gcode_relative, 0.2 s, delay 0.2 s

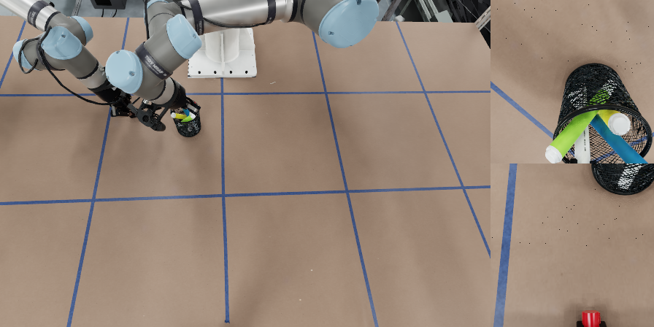R 293 -312 20, 0 26 -97, 100 -2 0, 17. L 340 -95 117, -37 31 -88, -64 -77 0, 15. Camera 850 1 807, -41 8 -91, 6 100 6

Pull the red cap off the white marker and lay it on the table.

T1 G91 G1 X0.0 Y0.0 Z0.0 A0.0 B0.0 C0.0 S0.0
T2 G91 G1 X0.0 Y0.0 Z0.0 A0.0 B0.0 C0.0 S0.4
